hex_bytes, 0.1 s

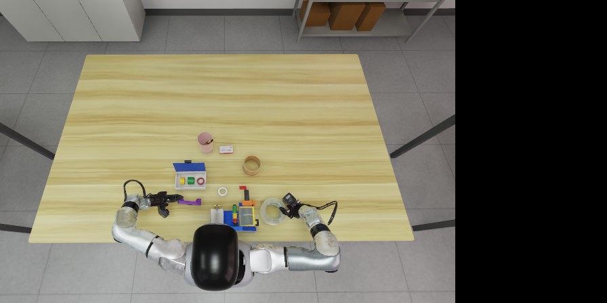R 249 1017 194, -34 85 39, -76 -1 -65, 43. L -203 1012 225, 84 49 21, 51 -86 -1, 12. Camera 1101, 0 92 40, 100 0 0

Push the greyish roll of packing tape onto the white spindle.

8017F97FD80280780B7CA800800800800800800F1B
